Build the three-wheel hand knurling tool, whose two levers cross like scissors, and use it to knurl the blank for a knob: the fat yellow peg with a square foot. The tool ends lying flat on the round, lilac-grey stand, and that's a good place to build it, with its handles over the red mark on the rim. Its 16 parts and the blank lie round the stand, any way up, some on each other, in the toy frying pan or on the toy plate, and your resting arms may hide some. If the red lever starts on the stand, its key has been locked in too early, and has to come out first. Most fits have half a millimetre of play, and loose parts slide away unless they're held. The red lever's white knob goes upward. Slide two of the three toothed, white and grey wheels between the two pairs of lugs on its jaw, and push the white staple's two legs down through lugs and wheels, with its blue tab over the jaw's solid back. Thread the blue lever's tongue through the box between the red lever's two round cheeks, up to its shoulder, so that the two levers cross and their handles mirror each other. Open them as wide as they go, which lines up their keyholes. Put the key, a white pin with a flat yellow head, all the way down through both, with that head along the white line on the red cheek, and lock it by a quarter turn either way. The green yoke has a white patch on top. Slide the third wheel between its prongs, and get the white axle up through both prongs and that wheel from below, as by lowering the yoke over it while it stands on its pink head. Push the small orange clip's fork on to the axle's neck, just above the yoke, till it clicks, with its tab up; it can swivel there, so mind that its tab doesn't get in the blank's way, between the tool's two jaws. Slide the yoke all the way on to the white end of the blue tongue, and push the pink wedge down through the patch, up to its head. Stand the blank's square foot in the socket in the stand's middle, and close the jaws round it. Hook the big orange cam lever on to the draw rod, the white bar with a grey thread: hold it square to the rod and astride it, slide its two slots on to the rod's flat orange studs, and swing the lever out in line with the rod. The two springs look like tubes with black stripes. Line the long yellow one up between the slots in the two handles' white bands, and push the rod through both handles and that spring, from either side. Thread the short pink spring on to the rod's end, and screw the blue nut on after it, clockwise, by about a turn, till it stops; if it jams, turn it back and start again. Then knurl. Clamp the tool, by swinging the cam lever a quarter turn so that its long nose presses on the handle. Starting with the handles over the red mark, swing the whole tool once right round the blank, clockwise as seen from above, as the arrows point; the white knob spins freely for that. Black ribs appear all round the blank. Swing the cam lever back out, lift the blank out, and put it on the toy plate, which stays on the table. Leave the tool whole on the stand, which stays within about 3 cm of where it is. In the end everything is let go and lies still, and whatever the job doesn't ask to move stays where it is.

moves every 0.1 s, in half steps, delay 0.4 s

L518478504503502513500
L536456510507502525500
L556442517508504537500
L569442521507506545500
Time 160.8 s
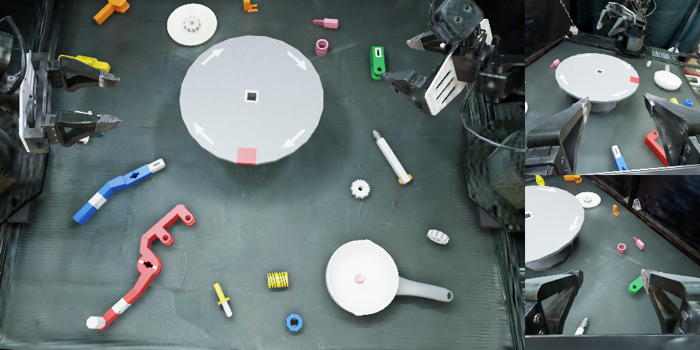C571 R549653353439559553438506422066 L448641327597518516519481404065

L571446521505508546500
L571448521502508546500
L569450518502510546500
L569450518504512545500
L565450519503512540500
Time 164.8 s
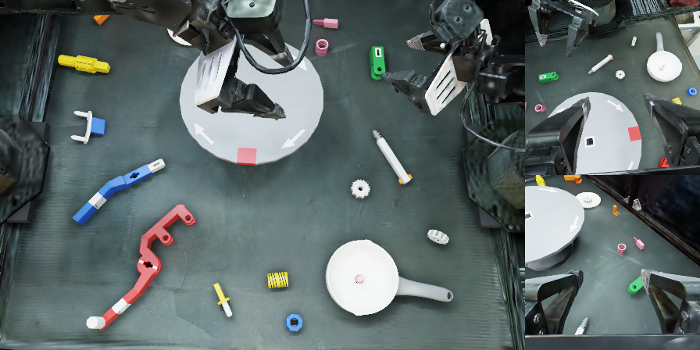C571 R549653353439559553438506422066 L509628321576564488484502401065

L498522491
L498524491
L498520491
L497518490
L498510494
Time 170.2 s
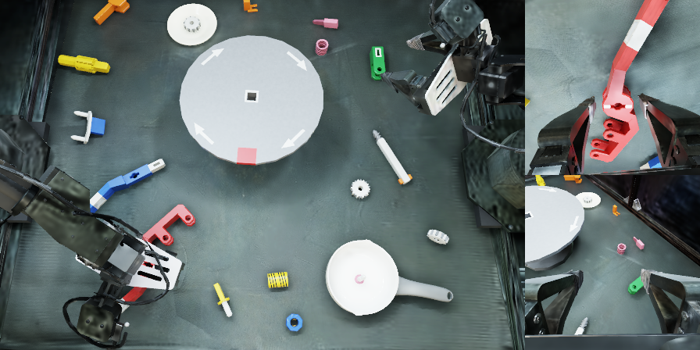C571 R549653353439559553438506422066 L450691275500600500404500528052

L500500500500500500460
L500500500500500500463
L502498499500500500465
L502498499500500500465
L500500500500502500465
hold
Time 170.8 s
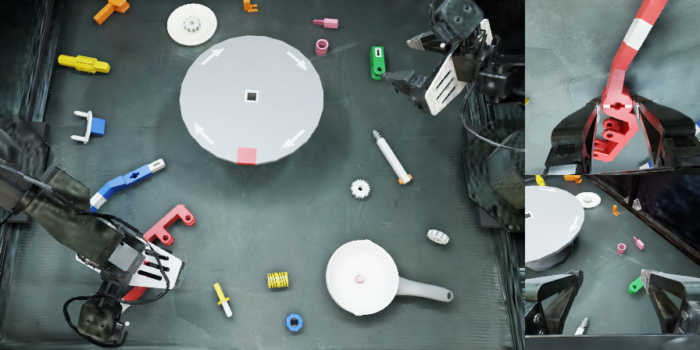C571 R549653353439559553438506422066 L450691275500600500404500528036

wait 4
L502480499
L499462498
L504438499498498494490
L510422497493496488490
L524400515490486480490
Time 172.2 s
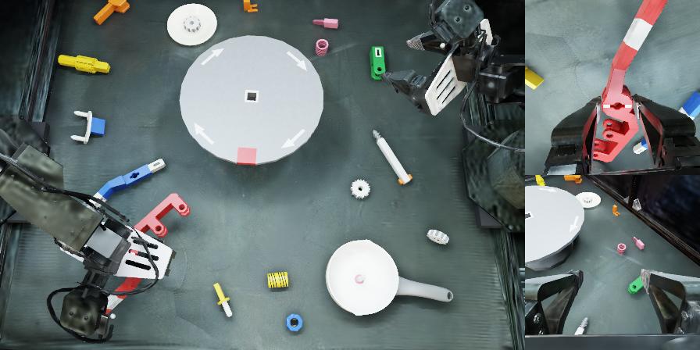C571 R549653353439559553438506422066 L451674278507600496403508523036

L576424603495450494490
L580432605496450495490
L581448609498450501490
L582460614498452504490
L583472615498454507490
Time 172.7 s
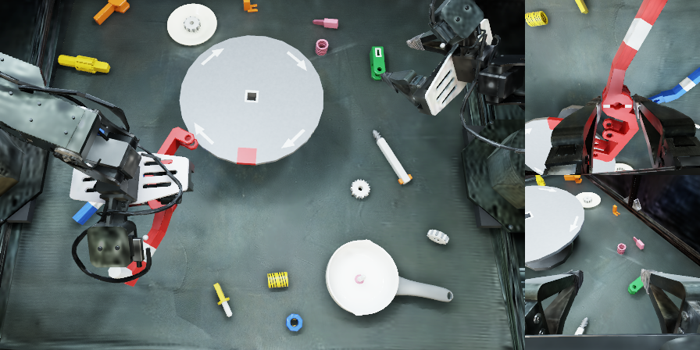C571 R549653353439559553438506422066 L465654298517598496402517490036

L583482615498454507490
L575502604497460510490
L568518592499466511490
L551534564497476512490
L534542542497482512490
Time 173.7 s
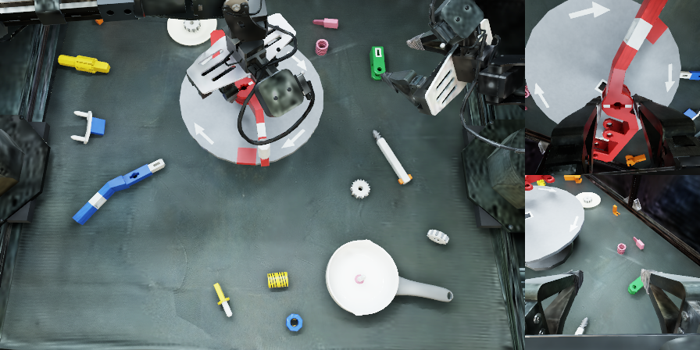C571 R549653353439559553438506422066 L491656337501600500420501440036

L503518498
L502512499
L502504499
hold
L502498496
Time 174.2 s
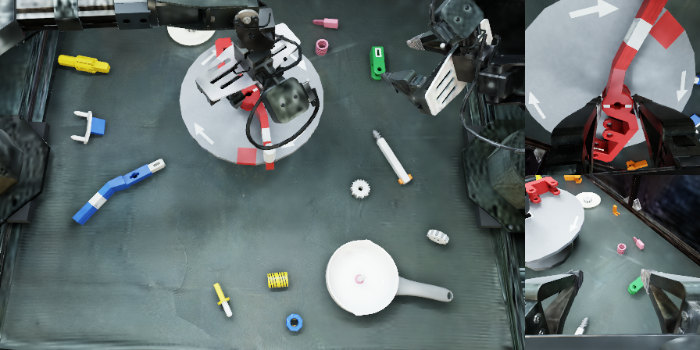C571 R549653353439559553438506422066 L492662338501600500420500440036

hold
L503498498
hold
hold
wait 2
R494492512495504476500 L500498497498500501514
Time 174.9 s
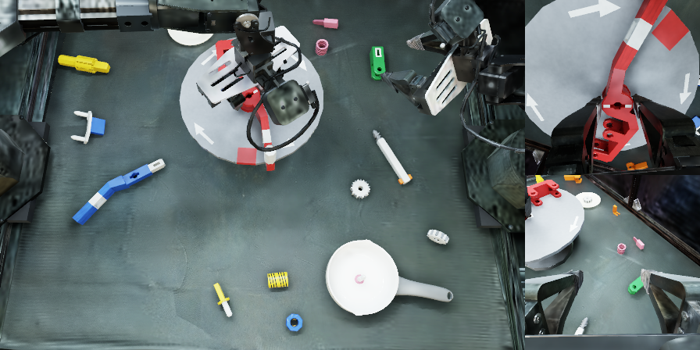C571 R549653353439559553438506422066 L492662338501600500421501439036

R490484523490510454500 L500500497498500501514
R482472532477514450500 L502472499500500500512
R480468536466516453500 L500444497
R481466537454512460500 L514428492500496490500
R480464536444506467500 L526422488497490480500
R481466527444500483500 L562426465494480462500
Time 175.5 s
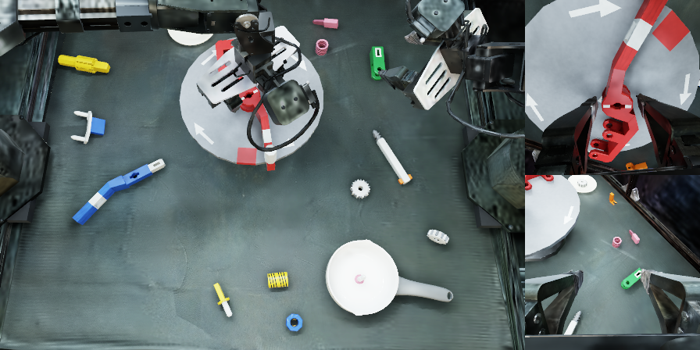C571 R548652355455574551440518422066 L492662338500600500421500439048

R483470523447496493500 L591436445490472450500
R487476513467496500500 L615458427484468447500
R490480507485500504500 L626468418480468447500
R491482502498502507500 L626498421476468455500
R494484502502502506500 L624526425472468463500
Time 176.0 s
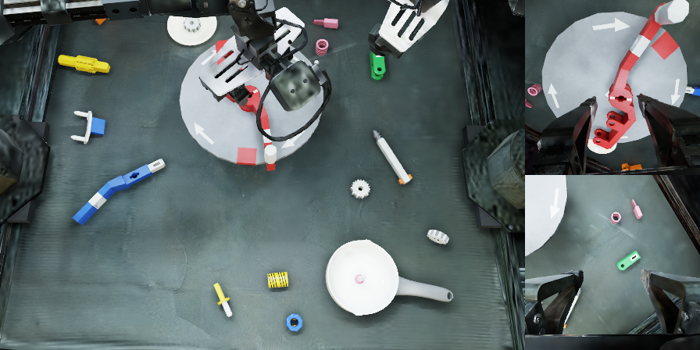C571 R545647362480596519444505417066 L500652334516599498430510429048

R495484504 L612560432472470473500
R495482504502500506500 L601576441473470481500
R495486504 L574590456477476490500
R497488502 L556594467482482496500
R500492503 L535584480488488501500
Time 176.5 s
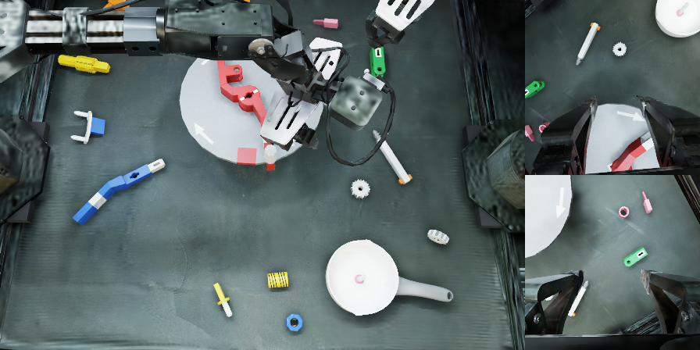C571 R544647363481597512444499417066 L526655317547588490456514411048

R502496503 L525570486494492502500
L518548491496494501500
L514536495496496501500
L511514494
L512496499
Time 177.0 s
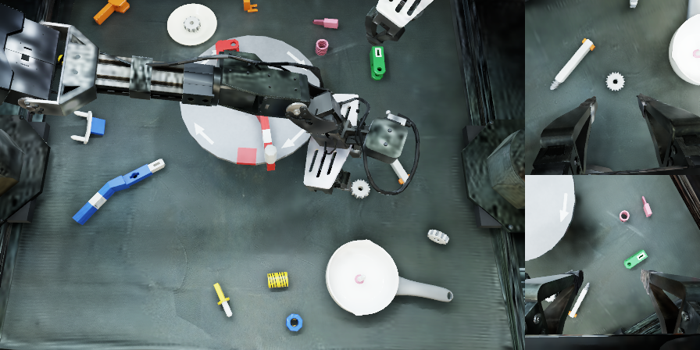C571 R544645363479597513444499417066 L536678311548587487469503405048

L512484499
L510482500
L509484498
L510482500
L506486498
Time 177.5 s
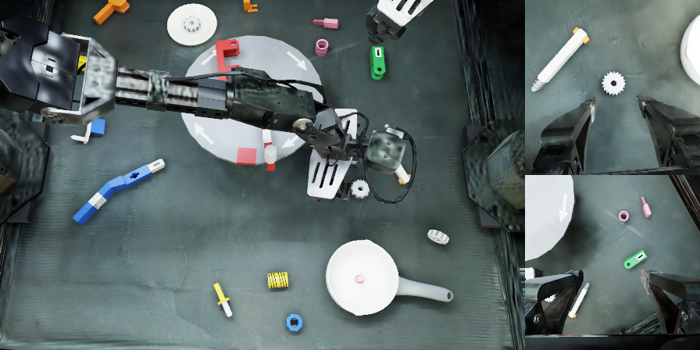C571 R544645363479597513444499417066 L537685311547587486470501405048

L506488501
L503492500
L503492500
L502494499
hold
hold
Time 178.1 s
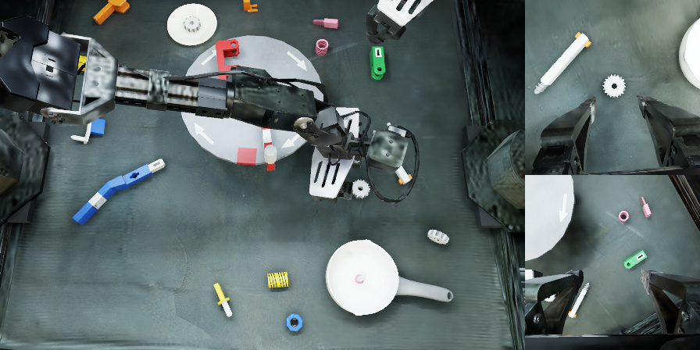C571 R544645363479597513444499417066 L538683310548587486470501404048

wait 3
L506514498
L513528497501500502500
L516538495
L511546491
L510544490
L511540491
L506532495
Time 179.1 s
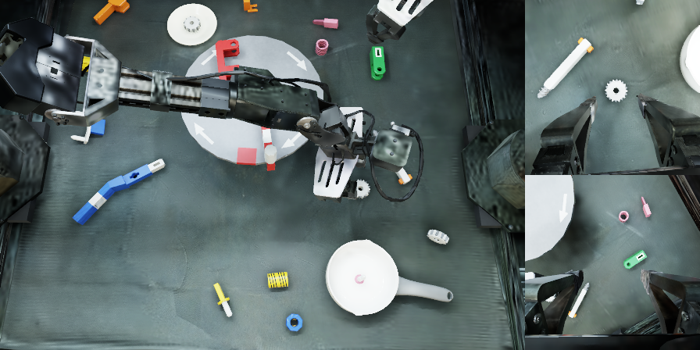C571 R544645363479597513444499417066 L540684310549586486471501404048

L502520496
L499514496
L499512496
L499514496
L499514498
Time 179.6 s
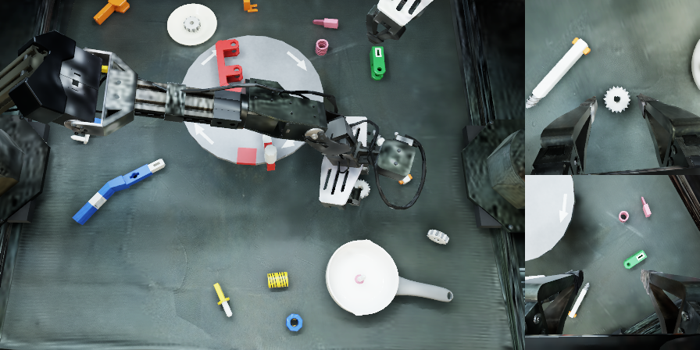C571 R544645363479597513444499417066 L542689310548587486471501404048

L500510497
L499506498
L500504497
hold
hold
hold
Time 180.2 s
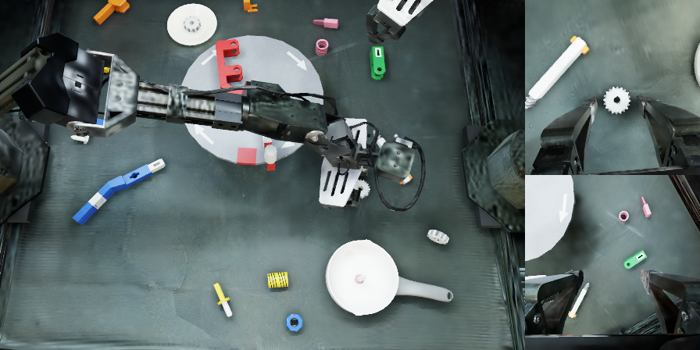C571 R544645363479597513444499417066 L542691309548587486471501404048

hold
L498498501500500500460
L498500501500500500460
L500498500500500500465
L499500498500500500467
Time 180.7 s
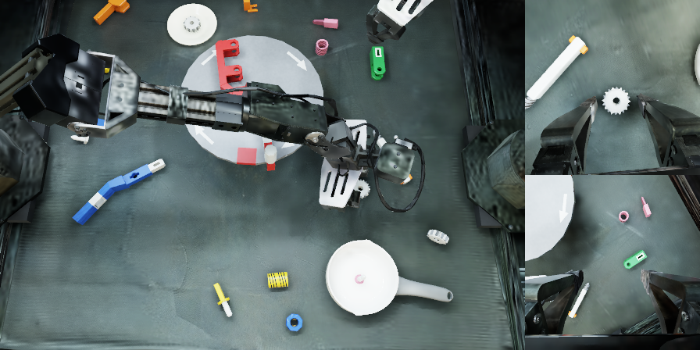C571 R544645363479597513444499417066 L542691309548587486470501404048

L498498501500500500467
L498498501500500500467
hold
hold
hold
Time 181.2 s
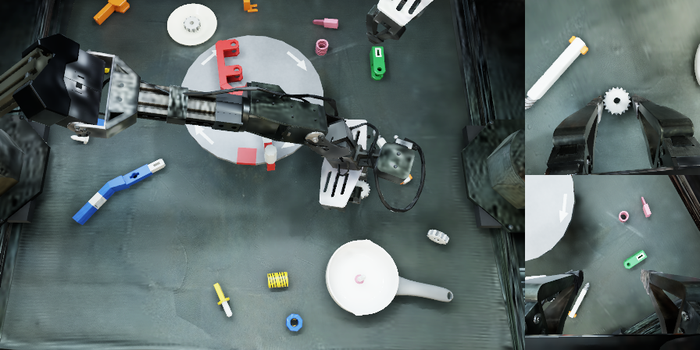C571 R544645363479597513444499417066 L542691309548587486471501404034

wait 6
L500482500
L499464498
L500440503
L504418499500500493490
L491388504500496490490
L476368511501494492490
L450366513500494497490
L432376519500492500490
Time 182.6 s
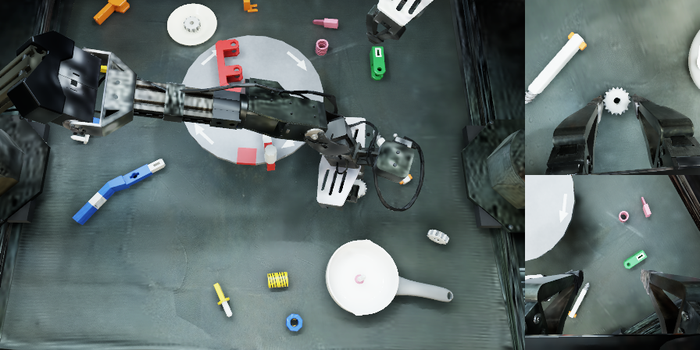C571 R544645363479597513444499417066 L541686309546588486470500405034

L418386525500490503490
L410394531500488503490
L402402537501486504490
L398410535501486504490
R487502487507474492500 L394418536501484504490
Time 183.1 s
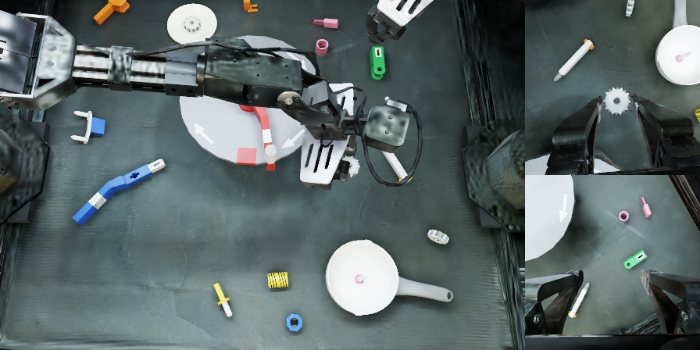C571 R544645363479597513444499417066 L531662310548587488474501403034

R475504474514446482500 L390426537501484504490
R454504457517426477466 L388432538501482504490
R445506449517418477466 L385438538501482504490
R443506445517416477479 L384448539501480504490
R442506444517418477500 L380454541499480506490
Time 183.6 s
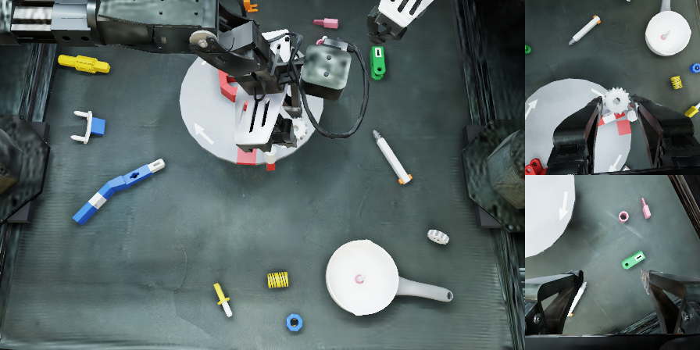C571 R543645363480597514451502413066 L508640316547588493483500401034

R441508442519420475500 L378468541500478507490
R441510442519418475500 L376478542502476509490
R438508439521418474500 L382502537501476514490
R438508439522420476500 L390522537499474518490
R436510436522420476500 L417548530498478524490
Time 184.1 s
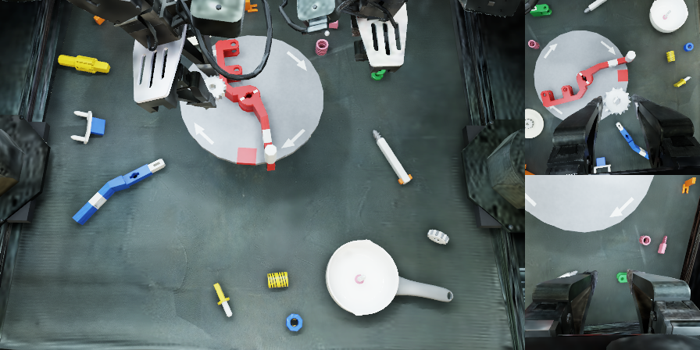C571 R531646351489598518520520404032 L478623323546589500499500400034

R435510434523420475500 L443566524497484530490
R435514434524420472500 L469572516497490530490
R435514434524420472500 L487568513498492527490
R435514434525422471500 L500550510499496518490
R436516433527424472500 L504534509500498513490
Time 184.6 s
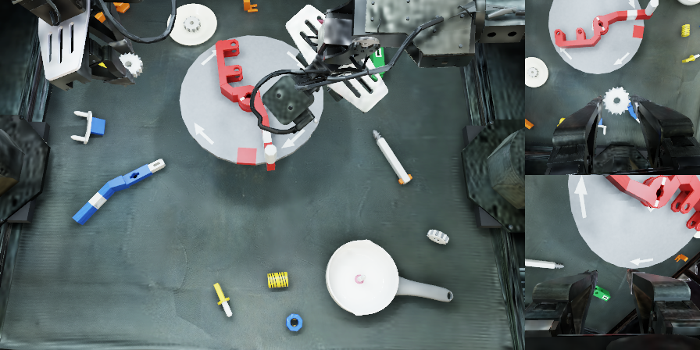C571 R518648339493596528577523440032 L455625329537593506514500401034

R448522442525432471500 L506522508500498510490
R456524453525440471500 L506520508499498508490
R474526479515464481500 L508518507499498508490
R489524499507484492500 L508518507499498508490
R496520508503496498500 L506512505
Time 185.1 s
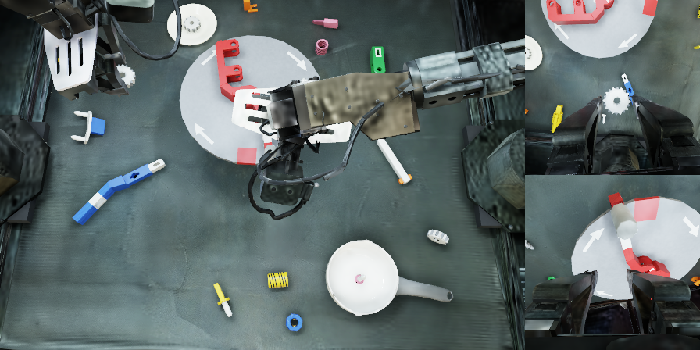C571 R503652326493591542600508499032 L452631330528596506516501401034

R501522512 L505504504
R505524516 L505498504
R506524518 L504498502
R505524519 L503498500
R506526518
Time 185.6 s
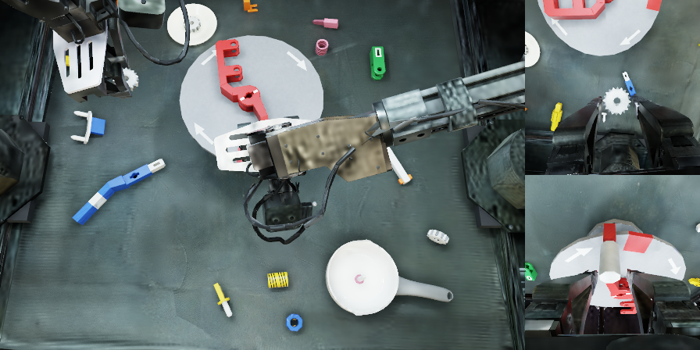C571 R499657323493588546599500515032 L453634330524597505517501401033

R506518511
R508510507
R508504504
R508504504
R508504504
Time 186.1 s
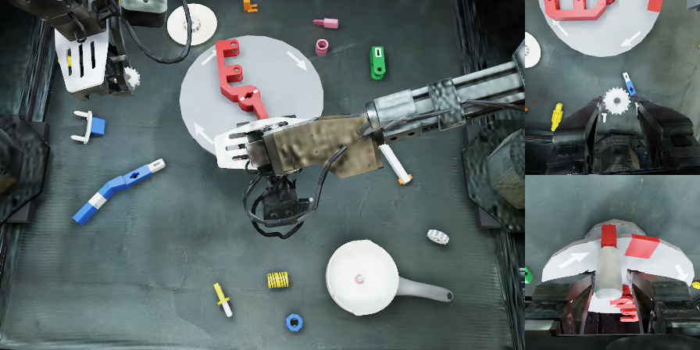C571 R498662326493588546599500515032 L453634330525597505517501402033

R508504504
R505502504
R504500502
hold
hold
hold
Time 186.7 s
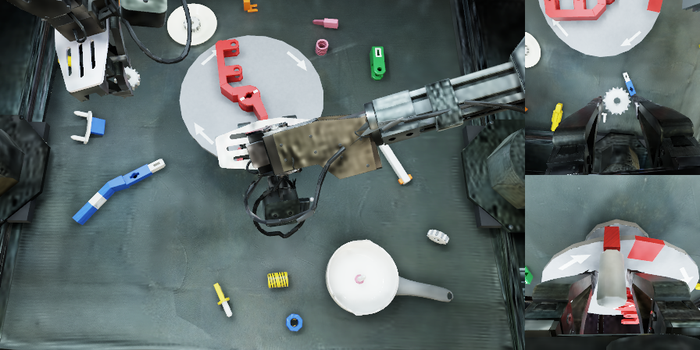C571 R499662326493588547599499515032 L453634330525597505517501402033

hold
R500498500501498502468
R498496501501498502468
R499496498498500501482
R499496498498500501489
R499496498498500501489
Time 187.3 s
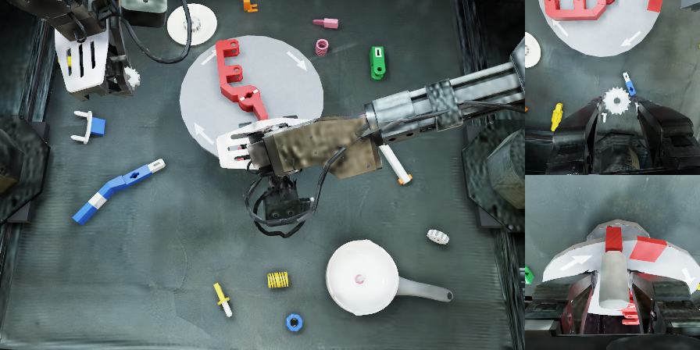C571 R500663327494588547599499515018 L453634330525597505517501402033

R497496500501500502489
R497496500
R499496498
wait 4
R497496500
hold
hold
L530506520502494493490
L558514539505488486490
L587528562505484484490
L606534575504482482490
L615540581505484481490
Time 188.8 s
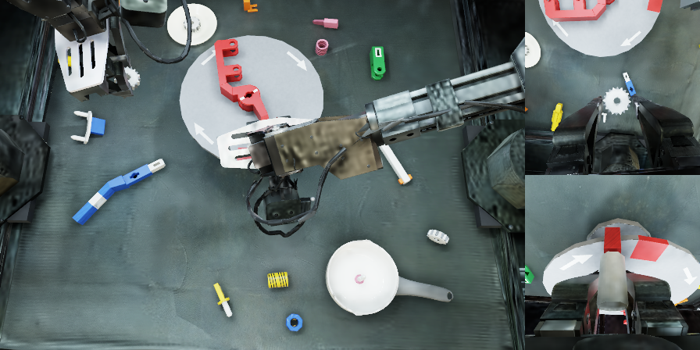C571 R500663327494588547599499515012 L454634331526596506518501402033

L615542581505484481490
L611546579505486481490
L608546579507488482490
L593548572505490484490
L580548562506490485490
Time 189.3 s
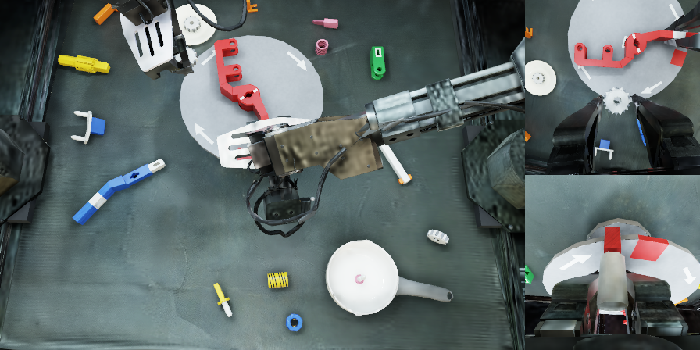C571 R500663327494588548599499515012 L476642347537592513530502405033

L555546549504492489490
L537544535502494493490
L512536519
L496528508
L487522500
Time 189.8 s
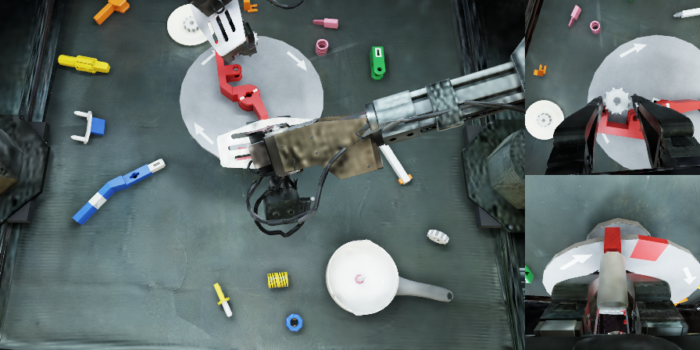C571 R500663327494588548599499515012 L495654362545587520538502407033

L480522497
L483512498
L489502499
L493496498
L496492498
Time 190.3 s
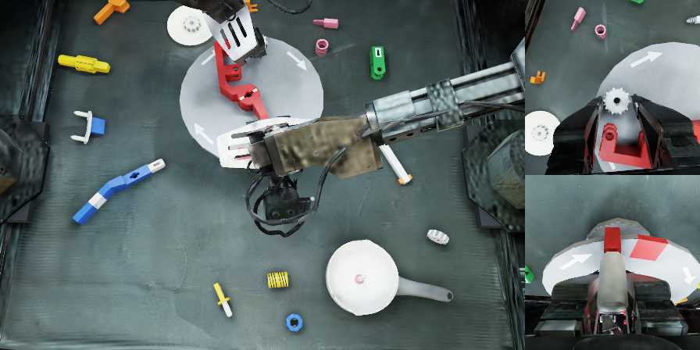C571 R499663327493588548599499515012 L496661364546586521539502408033

L495492496
L495492496
L497492500
L497494500
L500496500
hold
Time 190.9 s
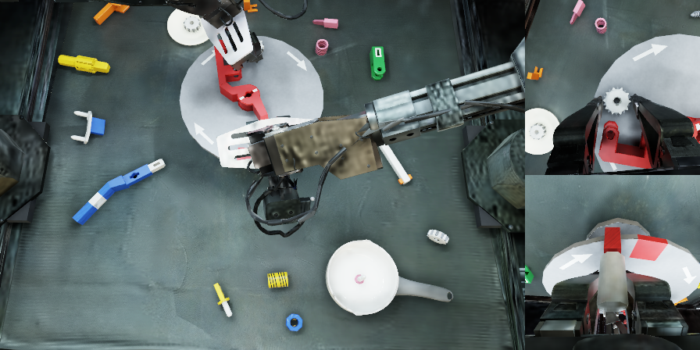C571 R499663327493588548599499515012 L495662364545587521539502408033

hold
hold
hold
hold
hold
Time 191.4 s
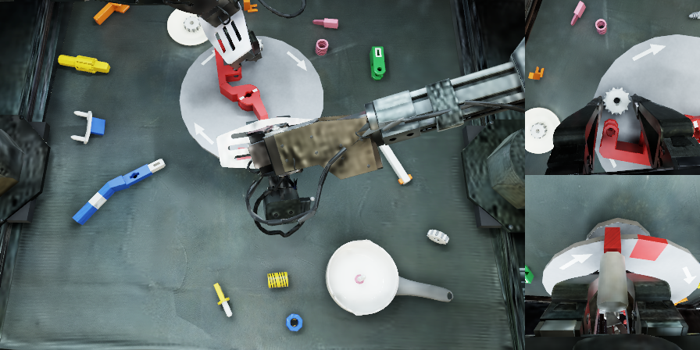C571 R499663327493588548599499515012 L495661364546586521539502408033

L497500500500500503490
L492500499
L489500499499500506490
L487498500
L487498500499500506490
L487498500499500506490
L486500498498500507490
L487498500499500506490
R504502505 L491500502
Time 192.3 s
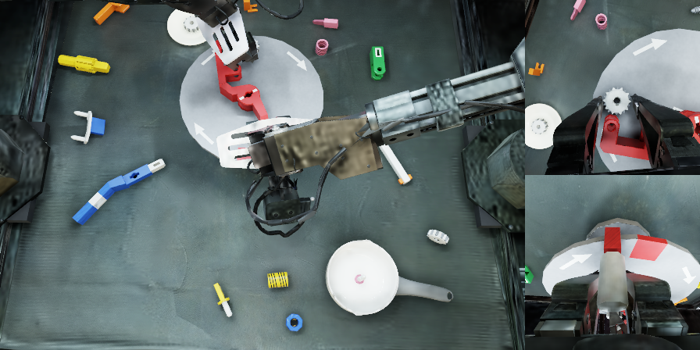C571 R499663327493588548599499515012 L493661363543588521539502408033

R505502504 L494500502
R505500504 L495500504
R504500502 L497498502
R505502504 L497498502
R502500503 L495498504
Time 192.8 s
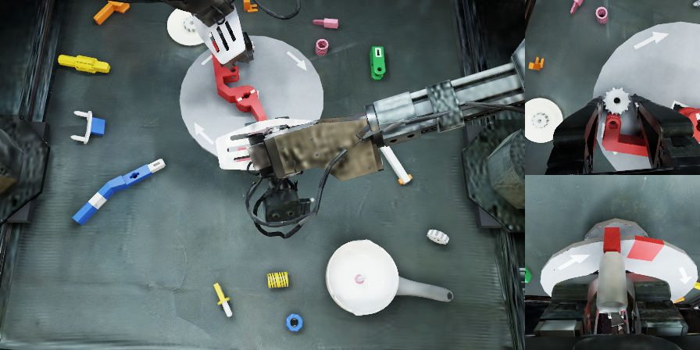C571 R499662326492588548599500516012 L491661363541589520539502408033

R504500502 L497500502
R504502502 L498498504
R504500502
R504502502
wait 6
L499498498502492493490
L496498495505484486490
L496500491503488488490
R492498499 L503504485501496492490
R492498496 L508506484
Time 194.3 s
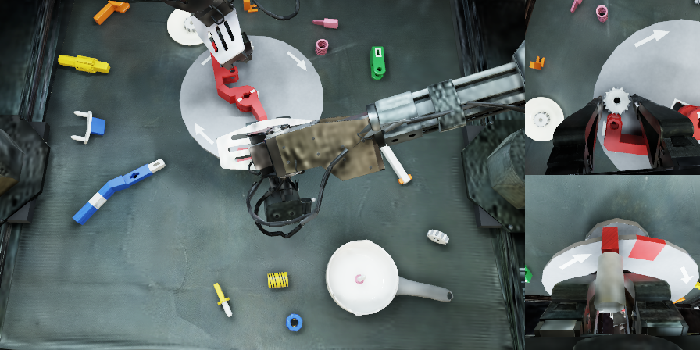C571 R500662326493588547599499516012 L491661363541589521540503408033

R492498496 L508508481
R493498498 L508506481
R495498496 L505504481
R494498499 L505502481
R496500498 L504502479
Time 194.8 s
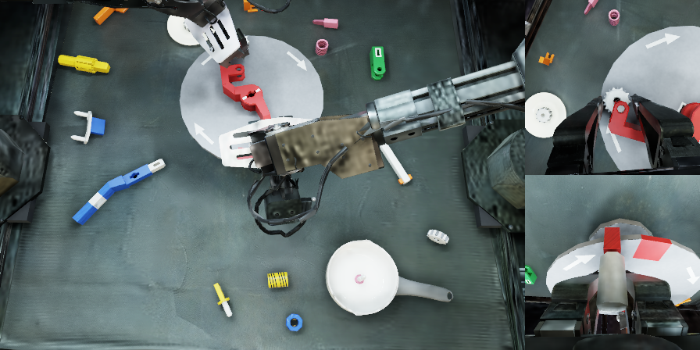C571 R500663327494588547599499514012 L489661365544586526547503412033

L501502479
R498500497 L500504480
R498500497 L503504480
L504506479
L507504480
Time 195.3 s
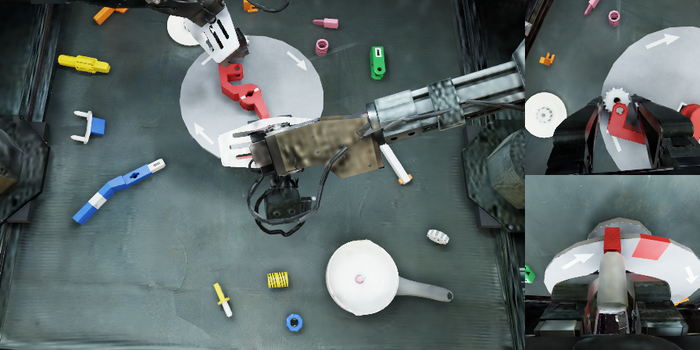C571 R500663327494588548599499515012 L489661365544586526547503412033

L507506480
L507508480
L505506481
L507506482
L505506486
L502504493
L500504497
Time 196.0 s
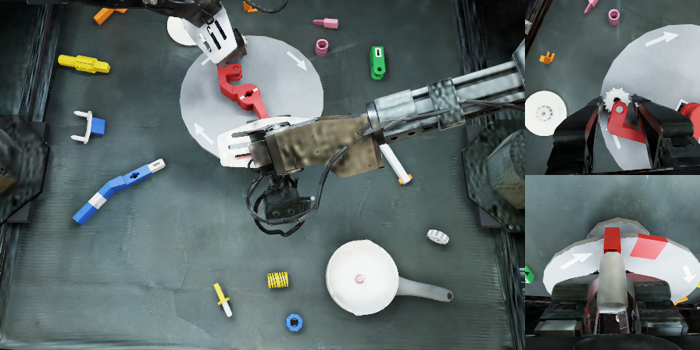C571 R500662327493588547599500515012 L488661364544586526547503412033

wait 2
L495502496500504500490
L489502499500506500490
L483502498500508500490
R501500504 L481502502500508500490
R502502506 L484502505
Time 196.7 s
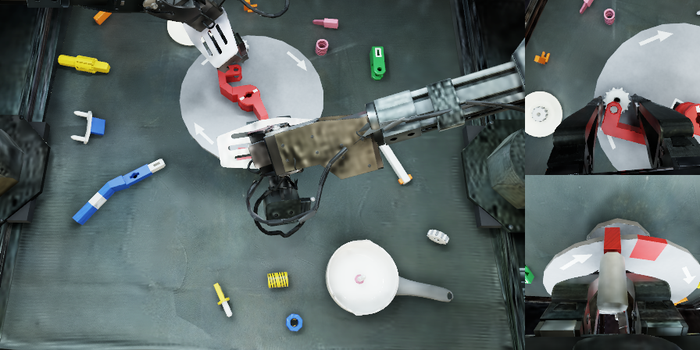C571 R500663327493588547599499515012 L489661363545586525546502411033

R502500506 L490500507
R504502505 L492502506
R504500505 L492502506
R504500505 L492502506
R504500505 L493500508
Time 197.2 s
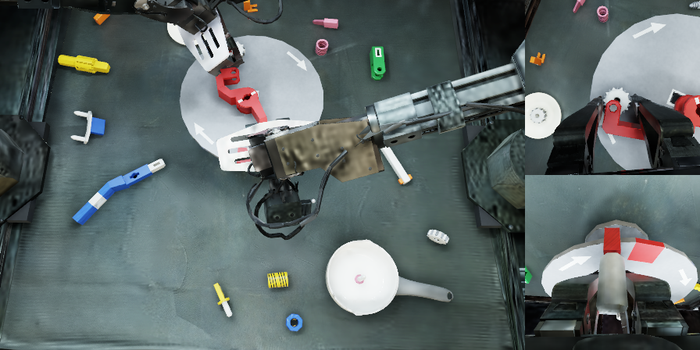C571 R499663326493588547599499517012 L487661361547585522541501409033

R504500505 L492502506
R504502505 L493500508
L495500506
L496500505
L496502505
hold
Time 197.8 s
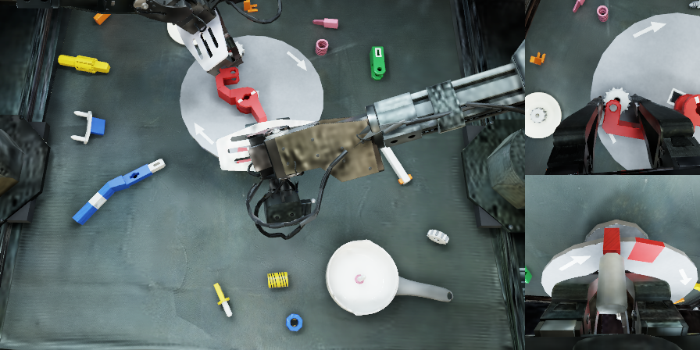C571 R499662326493588547599499517012 L487661361547585522541501409033

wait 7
L493502500
L487502500500496500490
L487498500
L493496500
L496498501
hold
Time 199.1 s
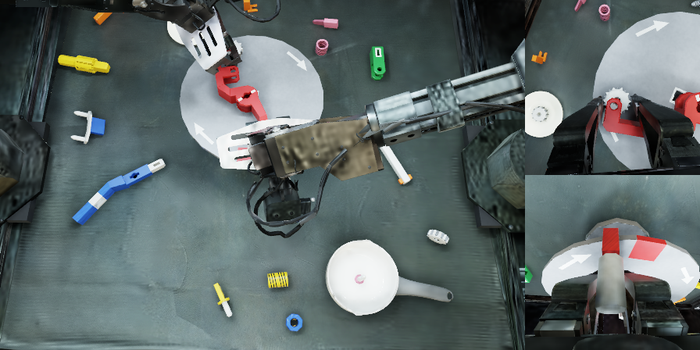C571 R499663327493588548599499516012 L486661362547585523541502409033

hold
hold
hold
hold
hold
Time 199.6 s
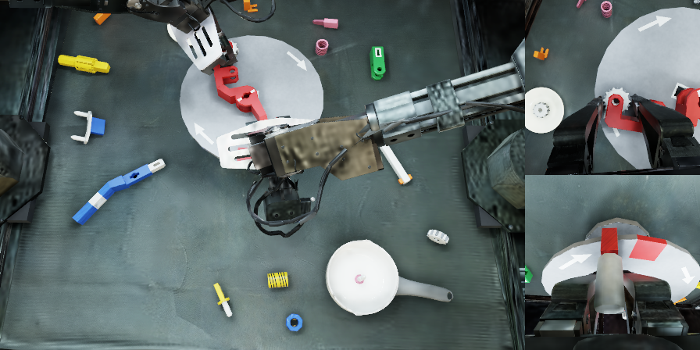C571 R499663327493588548599499516012 L484661362546586523542502409033

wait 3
L501500502500498500514
L501500502500498500506
hold
L504500495
L505498496
L505498496
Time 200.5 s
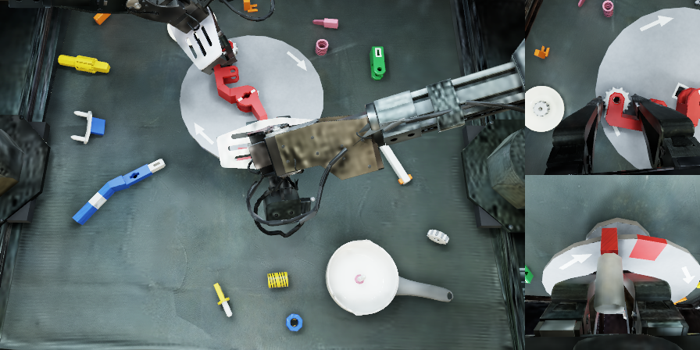C571 R500663327493588547599500515012 L484661362545586524544502410041

L505498496
L493476490
R496498498 L482452483
L477432483
L478424481502502496500
L480428513502496496510
L482432542499488498510
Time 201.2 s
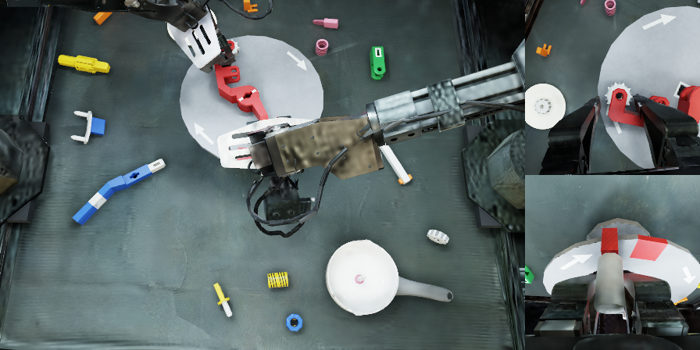C571 R499663327493588547599499515012 L482659362545586524544502410039

L473480576493480510506
L463524596487474523500
L458566600482472532500
L460584599477472535500
L464592591474476532500
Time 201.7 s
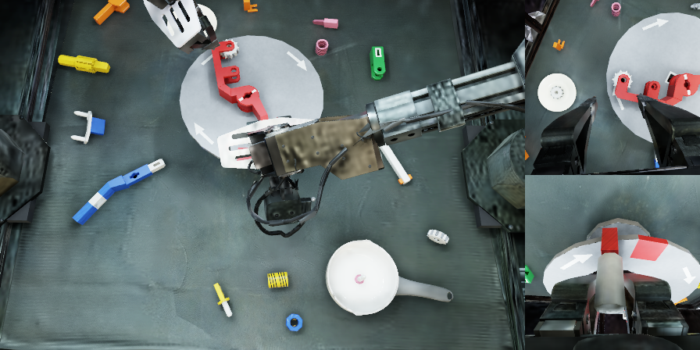C571 R500662327493588548599499515012 L476648366541588525549502413048

L464594585475478529500
L470584573478480524500
L476576561481484522500
L486560544485490517500
L492550532487492513500
